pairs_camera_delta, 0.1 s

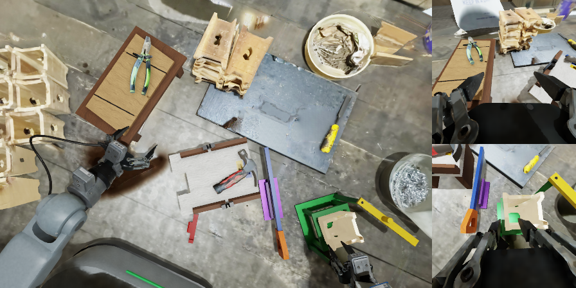R 364 308 785, -6 -35 93, 96 -29 -5, 39. L -218 -25 778, 45 -63 63, 84 54 -6, 101. Camera 1003, 0 -9 -100

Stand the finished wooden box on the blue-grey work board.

R: position x=-2 y=-1 z=+0 rotation rx=+0.0 ry=-0.2 rz=+0.1 grip=+1
